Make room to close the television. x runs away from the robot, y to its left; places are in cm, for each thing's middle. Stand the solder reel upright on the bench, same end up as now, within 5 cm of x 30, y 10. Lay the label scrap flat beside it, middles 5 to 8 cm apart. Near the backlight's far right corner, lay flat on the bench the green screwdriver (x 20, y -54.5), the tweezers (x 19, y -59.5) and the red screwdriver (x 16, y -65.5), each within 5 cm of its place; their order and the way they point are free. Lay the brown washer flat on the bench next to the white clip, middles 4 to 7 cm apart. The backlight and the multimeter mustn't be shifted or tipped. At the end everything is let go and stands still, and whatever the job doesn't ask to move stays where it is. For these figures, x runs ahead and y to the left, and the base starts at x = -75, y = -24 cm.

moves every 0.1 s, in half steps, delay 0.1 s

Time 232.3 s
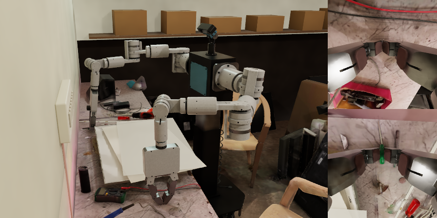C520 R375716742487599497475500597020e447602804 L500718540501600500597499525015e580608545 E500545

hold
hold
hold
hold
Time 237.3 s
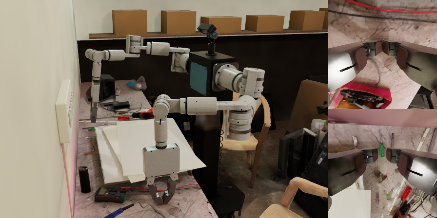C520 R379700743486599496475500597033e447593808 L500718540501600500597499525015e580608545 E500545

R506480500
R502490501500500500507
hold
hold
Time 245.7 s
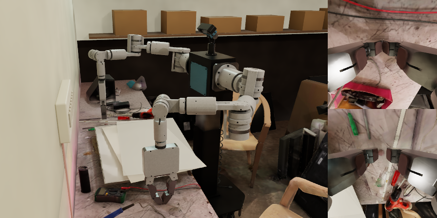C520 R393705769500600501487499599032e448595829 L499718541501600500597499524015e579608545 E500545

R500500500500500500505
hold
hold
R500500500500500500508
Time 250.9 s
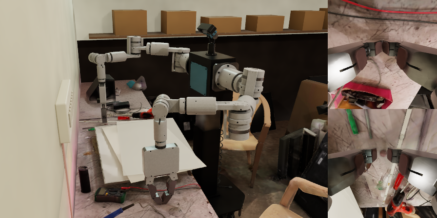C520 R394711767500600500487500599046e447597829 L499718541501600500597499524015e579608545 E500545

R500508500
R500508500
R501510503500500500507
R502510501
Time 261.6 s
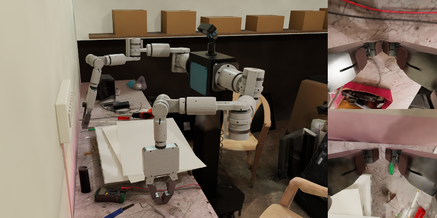C520 R366706728472596493474499597025e448597799 L499718541501600500597499524015e579608545 E500545

R502502494
R502504494
R500502496
R500502496
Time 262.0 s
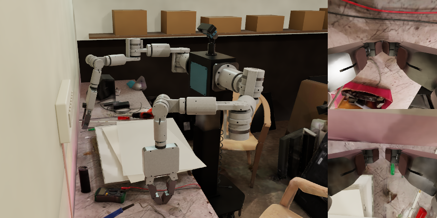C520 R367707727472596493474499597025e449598798 L499718541501600500597499524015e579608545 E500545

R502502496
R502502494
R500502496
R500502494
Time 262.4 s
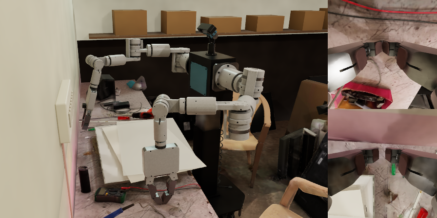C520 R367707726472596493474499597025e449598797 L499718541501600500597499524015e579608545 E500545

R502502496
R502502496
R502502496
R502502496
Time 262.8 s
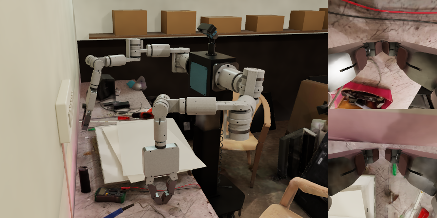C520 R367707725472596493474499597025e449598796 L499718541501600500597499524015e579608545 E500545

R500502496
hold
hold
hold
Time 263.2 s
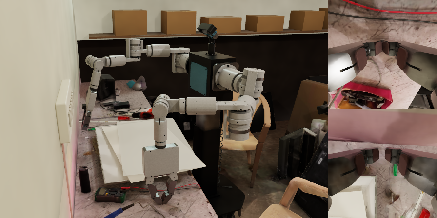C520 R367707724472596493474499597025e449598796 L499718541501600500597499524015e579608545 E500545

hold
R500500511500500500523
R497500524501498498523
R494500530501498498507
R495500522
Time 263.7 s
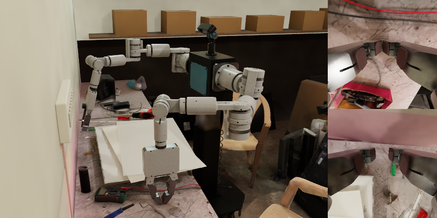C520 R366707726472596493473499596049e449598797 L500718541501600500597499525015e579608545 E500545

R495502524501500498500
R496502526
R495500528499500497500
R495500528502498496500
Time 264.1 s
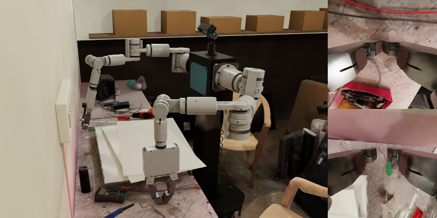C520 R365708731473596493472500596045e448598801 L500718541501600500597499525015e580608545 E500545

R494500530
R493500527
R495500524499500497505
R497502523
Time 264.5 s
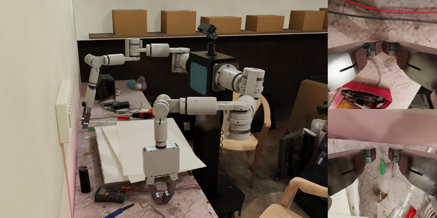C520 R364708737475597493471499596048e447598805 L500718541501600500597499525015e580608545 E500545

R495502522501500498500
R495500524501498498507
R498500516
R497500518
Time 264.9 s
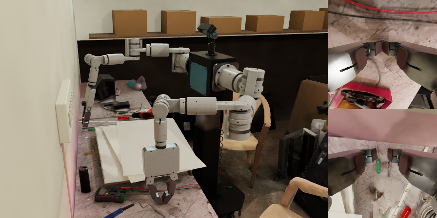C520 R363708742476597493470500596045e447598807 L500718541501600500597499525015e580608545 E500545

R498500516501500498500
R498500514e500500496
R498500510
R498500510501500498500
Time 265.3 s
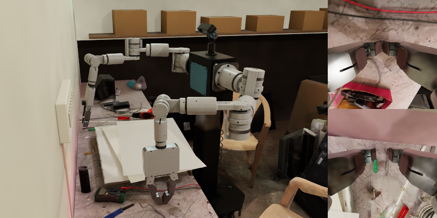C520 R363708744478597493471500596048e447598809 L500718541501600500597499525015e580608545 E500545

R498500510
R497500507
R498500506
R500500506
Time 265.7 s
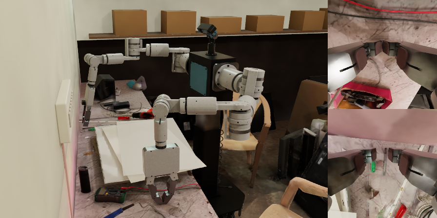C520 R363708746478597493470500595045e447598809 L500718541501600500597499525015e580608545 E500545

R500500506500498500506
R499500508
R500500506
R498500506501500498507
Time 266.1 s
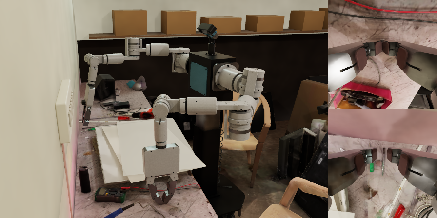C520 R363708748478597493470500595046e446598810 L500718541501600500597499525015e580608545 E500545

R498500506
R498500504
R500500504
R500500506
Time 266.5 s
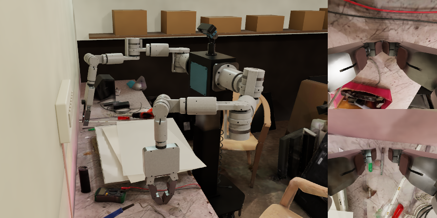C520 R362708749479598494470500595048e447598810 L500718541501600500597499525015e580608545 E500545

R498500506500500500505
R498500504
R500500504
R500500506500500500506
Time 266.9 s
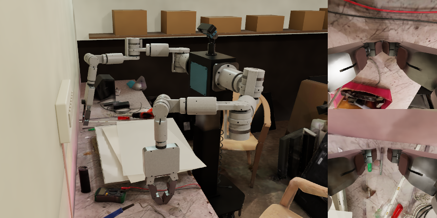C520 R362708750479598494470500595046e446598811 L500718541501600500597499525015e580608545 E500545

R498500506
R498500504
hold
hold
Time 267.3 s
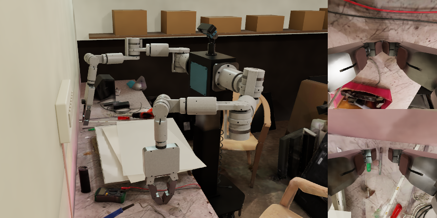C520 R362708751479598494470500595045e446598811 L500718541501600500597499525015e580608545 E500545

R500500500501500498505
hold
hold
R500500500500500500506
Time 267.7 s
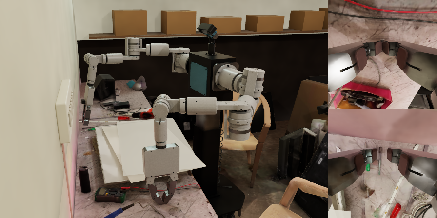C520 R362708751480598494469500595046e446598811 L500718541501600500597499525015e580608545 E500545

hold
hold
R500500500500500500506
hold
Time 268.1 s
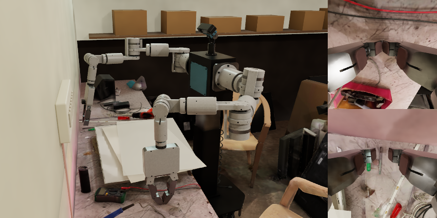C520 R362708751480598494469500595046e446598811 L500718541501600500597499525015e580608545 E500545

hold
hold
hold
hold
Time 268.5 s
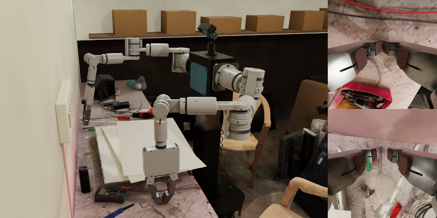C520 R362708751480598494469500595046e446598811 L500718541501600500597499525015e580608545 E500545

hold
hold
R500500500500500500505
hold
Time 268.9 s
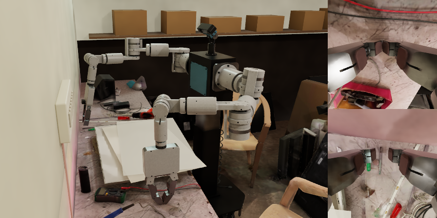C520 R362708751480598494469500595048e446598811 L500718541501600500597499525015e580608545 E500545

hold
R500500500500500500507
hold
hold
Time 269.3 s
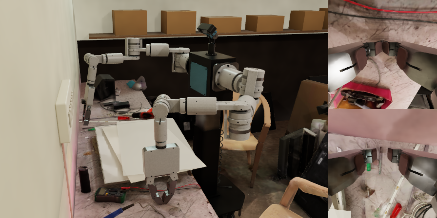C520 R362708751480598494469500595044e446598811 L500718541501600500597499525015e580608545 E500545

R500500500500500500506
hold
hold
hold
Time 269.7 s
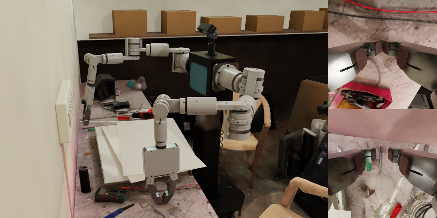C520 R362708751480598494469500595047e446598811 L500718541501600500597499525015e580608545 E500545

hold
R500500500500500500506
hold
hold
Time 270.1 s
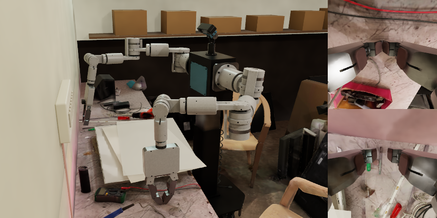C520 R362708751480598494469500595044e446598811 L500718541501600500597499525015e580608545 E500545

R500500500500500500505
hold
hold
hold
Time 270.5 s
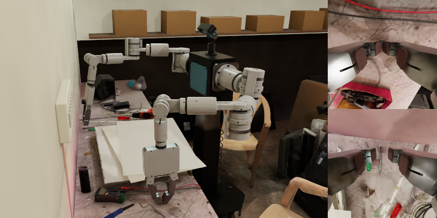C520 R362708751480598494469500595047e446598811 L500718541501600500597499525015e580608545 E500545

hold
R500500500500500500507
hold
hold
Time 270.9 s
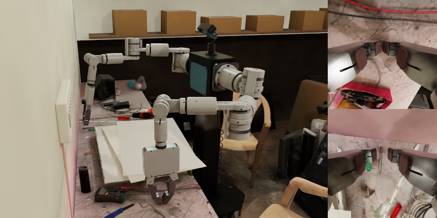C520 R362708751480598494469500595044e446598811 L500718541501600500597499525015e580608545 E500545

R500500500500500500505
hold
hold
R500500500500500500505
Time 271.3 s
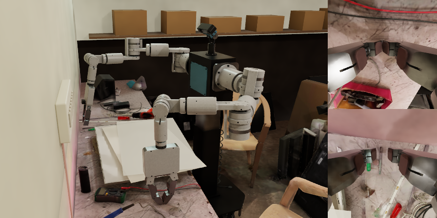C520 R362708751480598494469500595047e446598811 L500718541501600500597499525015e580608545 E500545

hold
R500500500500500500505
hold
hold
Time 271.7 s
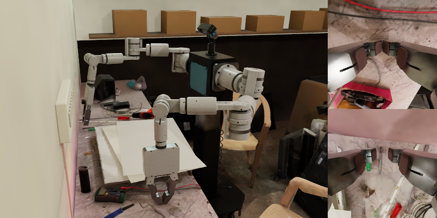C520 R362708751480598494469500595047e446598811 L500718541501600500597499525015e580608545 E500545

R500498500500500500505
hold
hold
R500500500500500500508
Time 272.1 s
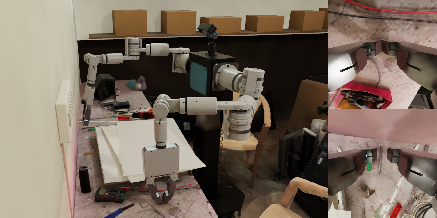C520 R362708751480598494469500595045e446598811 L500718541501600500597499525015e580608545 E500545

hold
hold
hold
hold
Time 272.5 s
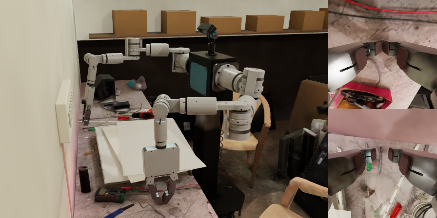C520 R362708751480598494469500595046e446598811 L500718541501600500597499525015e580608545 E500545

hold
hold
hold
R500500500500500500506
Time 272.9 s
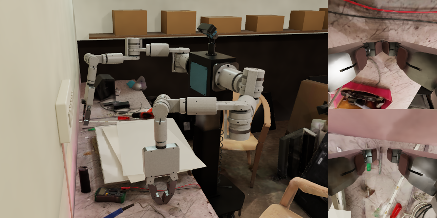C520 R362708751480598494469500595046e446598811 L500718541501600500597499525015e580608545 E500545

hold
R502512496
R500524494500500500506
R501528492
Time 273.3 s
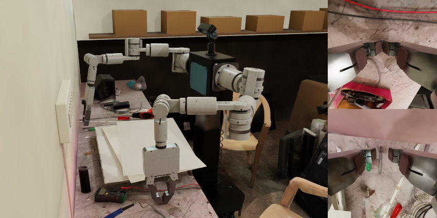C520 R363710751480598494469500595046e446599810 L500718541501600500597499525015e580608545 E500545

R502528494
R501528498
R511518505
R525506508500500500505
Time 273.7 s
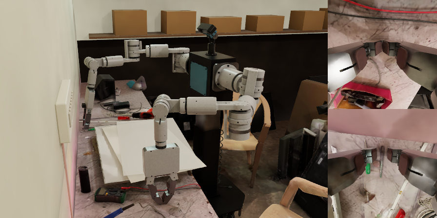C520 R363715750480598494469500595046e446602810 L500718541501600500597499525015e580608545 E500545

R517502505
R516502509
R523500507500500500507
R519500508
